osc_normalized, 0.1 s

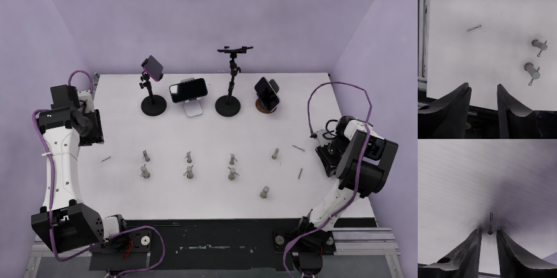R 249 -453 13, -3 0 -100, 40 -92 -1, 17. L 266 372 222, 49 10 -87, 21 -98 0, 30. Camera -183 13 960, 52 0 -85, 0 -100 0

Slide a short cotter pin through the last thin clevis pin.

[0.001, -0.005, 0.000, 0.000, 0.000, 0.000, 1.00, 0.000, 0.000, 0.000, 0.000, 0.000, 0.000, 0.30]
